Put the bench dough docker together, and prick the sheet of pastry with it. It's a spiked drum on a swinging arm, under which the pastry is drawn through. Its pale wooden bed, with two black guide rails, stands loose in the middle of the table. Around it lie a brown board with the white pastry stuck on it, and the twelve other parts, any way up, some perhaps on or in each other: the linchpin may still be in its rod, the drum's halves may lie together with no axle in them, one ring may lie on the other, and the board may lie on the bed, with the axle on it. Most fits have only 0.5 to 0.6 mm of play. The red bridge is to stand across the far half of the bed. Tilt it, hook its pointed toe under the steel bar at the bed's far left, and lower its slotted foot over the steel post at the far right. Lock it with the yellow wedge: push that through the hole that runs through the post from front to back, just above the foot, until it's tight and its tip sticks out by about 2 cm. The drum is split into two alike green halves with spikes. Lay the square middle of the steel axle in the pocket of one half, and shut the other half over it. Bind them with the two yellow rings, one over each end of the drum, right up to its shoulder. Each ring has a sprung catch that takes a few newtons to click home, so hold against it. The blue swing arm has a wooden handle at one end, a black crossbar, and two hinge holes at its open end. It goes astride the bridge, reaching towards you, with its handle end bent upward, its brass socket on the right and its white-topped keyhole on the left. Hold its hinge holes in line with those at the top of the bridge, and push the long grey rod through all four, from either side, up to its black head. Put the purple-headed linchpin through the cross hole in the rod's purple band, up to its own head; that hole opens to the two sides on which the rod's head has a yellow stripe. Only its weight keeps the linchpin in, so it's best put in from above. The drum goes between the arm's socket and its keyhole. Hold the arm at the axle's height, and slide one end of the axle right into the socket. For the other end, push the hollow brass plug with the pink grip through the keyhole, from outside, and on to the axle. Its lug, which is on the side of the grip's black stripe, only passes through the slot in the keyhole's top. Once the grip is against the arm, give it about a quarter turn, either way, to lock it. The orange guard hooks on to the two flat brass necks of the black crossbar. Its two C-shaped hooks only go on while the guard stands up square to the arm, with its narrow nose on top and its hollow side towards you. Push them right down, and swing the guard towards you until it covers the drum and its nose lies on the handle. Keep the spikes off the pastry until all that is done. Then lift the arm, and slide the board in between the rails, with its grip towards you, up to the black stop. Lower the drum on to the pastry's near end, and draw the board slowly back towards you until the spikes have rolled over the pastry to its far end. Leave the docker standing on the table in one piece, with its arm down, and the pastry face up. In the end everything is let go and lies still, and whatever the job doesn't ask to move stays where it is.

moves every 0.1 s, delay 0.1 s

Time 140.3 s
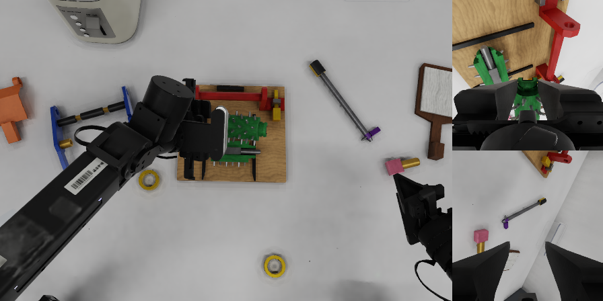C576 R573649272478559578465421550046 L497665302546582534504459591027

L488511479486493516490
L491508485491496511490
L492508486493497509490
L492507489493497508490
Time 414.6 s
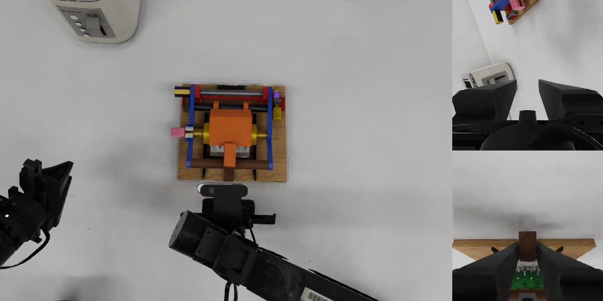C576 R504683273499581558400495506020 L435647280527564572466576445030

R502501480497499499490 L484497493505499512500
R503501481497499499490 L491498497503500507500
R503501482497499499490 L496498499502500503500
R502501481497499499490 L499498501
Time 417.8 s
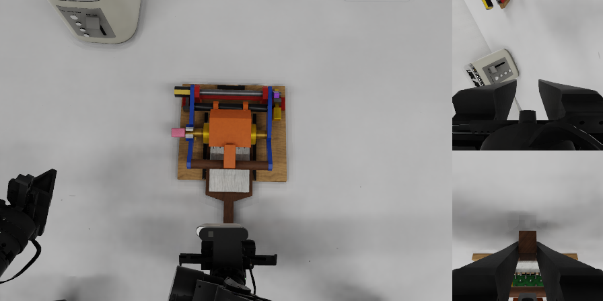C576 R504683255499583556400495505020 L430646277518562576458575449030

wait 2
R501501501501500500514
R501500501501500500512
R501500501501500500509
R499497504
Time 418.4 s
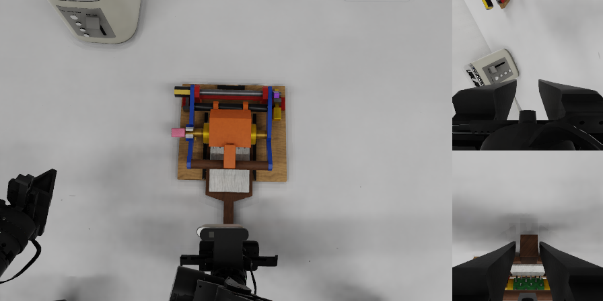C576 R504684254499584554400496505030 L430646277518562576458575449030

R499497504
R500497504
R500498503
R499499502
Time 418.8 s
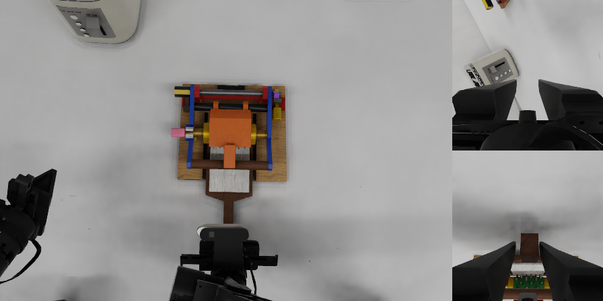C576 R504683254499584555400496505030 L430646277518562576458575449030

hold
hold
hold
R500495497 L496501500500499502500
R500491494 L493501501500497503500
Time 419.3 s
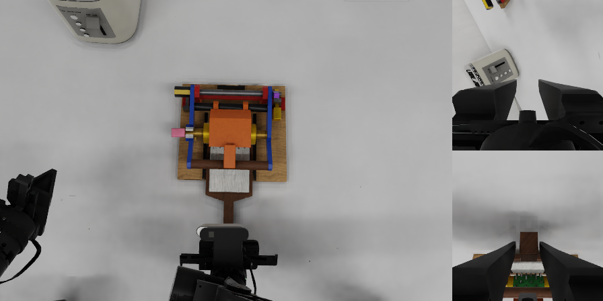C576 R504683255499583556400496505030 L429646277517562576458575449030

R501482488 L485502501499493506500
R503475484 L480503500499491508500
R514472488 L483502500499492507500
R524472494 L487502499499494505500
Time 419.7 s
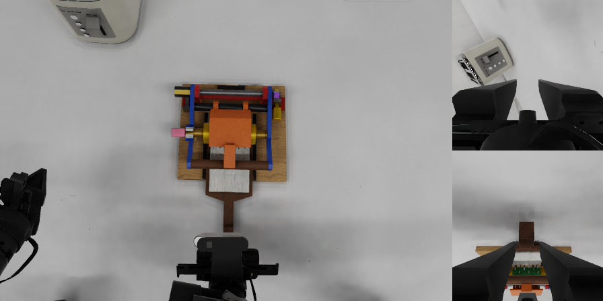C576 R504676250498583556400495503030 L424646278506564577457571445030

R521480498 L493501499499497503500
R525485501 L496501500
R531486502 L498501500
R535482502
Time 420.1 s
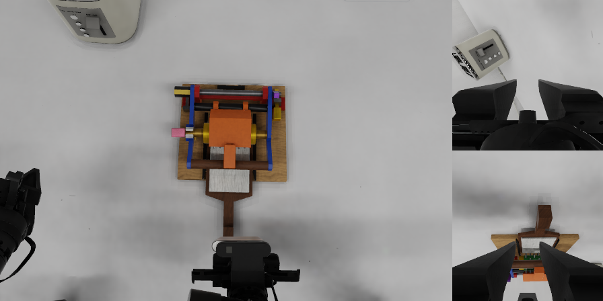C576 R512668250498583556400494504030 L422646278501564577457570443030

R522489501
R521493500
R523494499
R524492499
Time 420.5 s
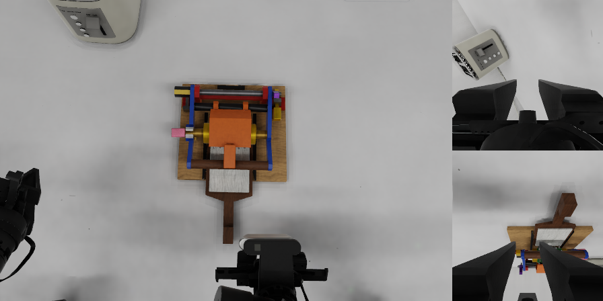C576 R522663250498582557400495504030 L422646278501564577457569442030

R520494498
R516496498
R511498498
R509499497
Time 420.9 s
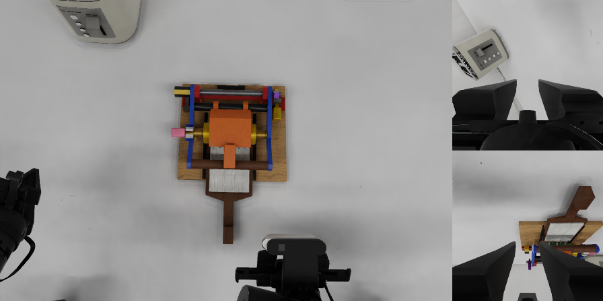C576 R529660251498582557400495504030 L422646278501564576457569442030

R509499497
R509499497
R509500497
R508500497
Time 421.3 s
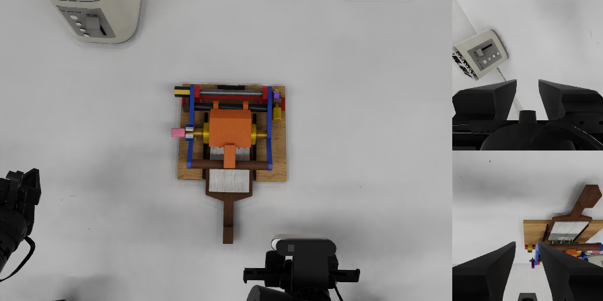C576 R532659250498582557400495504030 L422646278501564576457569442030

R508500497
R505500497
R502501497
R501501498
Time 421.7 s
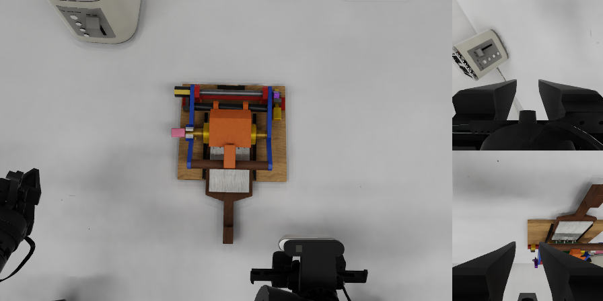C576 R534658250499582557400496504030 L422646278501565576457569442030

R500501498
R500501497
R500501497
R501501498
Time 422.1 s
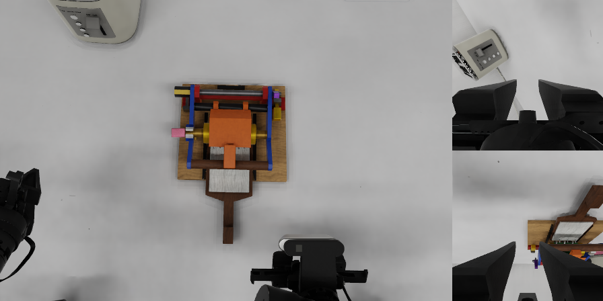C576 R534659250499583556400496504030 L422646278501565576457569442030

hold
hold
hold
hold
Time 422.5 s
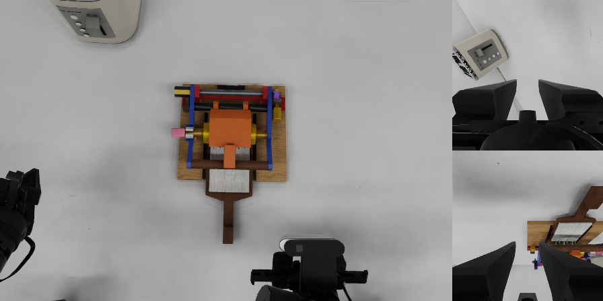C576 R534659250498583556400495504030 L422646278501565576457569442030

hold
hold
hold
hold
